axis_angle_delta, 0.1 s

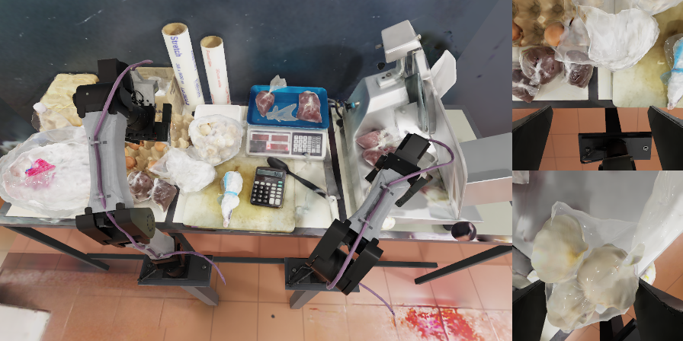R 207 -411 172, 35 -44 -83, -78 -63 0, 72. L 276 270 313, 49 -1 -87, -3 -100 0, 87. Camera -188 -46 892, 54 3 -84, 3 -100 -2

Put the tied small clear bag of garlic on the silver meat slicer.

right position: -0.9 -2.3 -3.7; rotation: 0.10 0.52 -0.85 6.2; gripper: 3.1
left position: 0.0 0.0 0.0; rotation: -0.20 -0.93 0.30 0.1
